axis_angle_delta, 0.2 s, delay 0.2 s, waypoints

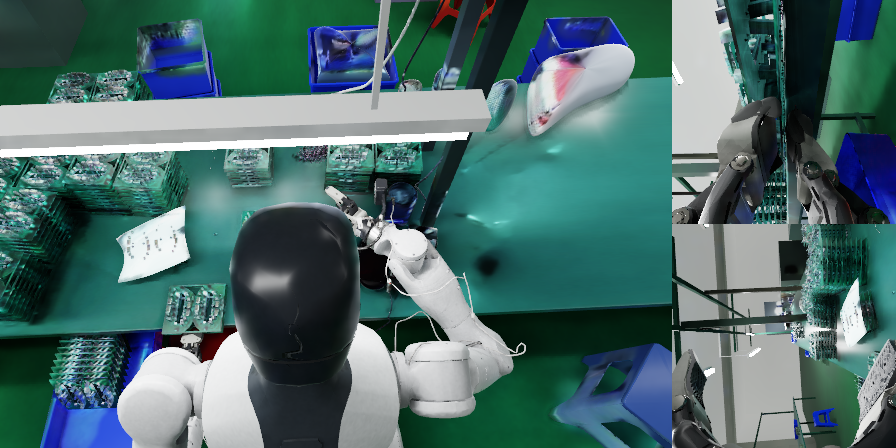R 447 -61 361, 68 73 -9, -6 -6 -100, 120. L 227 361 2, 100 0 -2, -2 0 -100, 3. Camera -111 -48 1216, 50 -3 -87, -5 -100 0

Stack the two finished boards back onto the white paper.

right position: 0.0 -0.1 0.0; rotation: -0.37 -0.90 -0.22 0.4; gripper: 12.0
left position: 0.0 0.1 2.6; rotation: 0.02 0.99 -0.16 0.7; gripper: 0.0
